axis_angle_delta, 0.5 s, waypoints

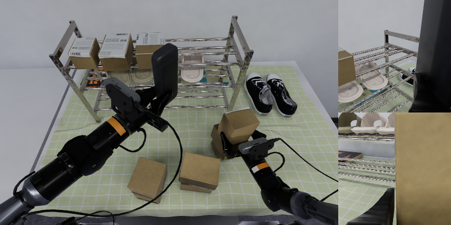R 306 -208 189, 95 29 -8, 29 -96 0, 94. L 293 33 416, 73 -68 -1, -68 -73 1, 24. Camera -5 7 749, 58 3 -82, 0 -100 -3

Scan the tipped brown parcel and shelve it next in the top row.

right position: 0.9 -0.1 3.9; rotation: -0.31 0.95 -0.04 23.3; gripper: 9.5
left position: 0.0 0.0 0.0; rotation: -0.20 -0.97 0.12 0.1; gripper: 0.0
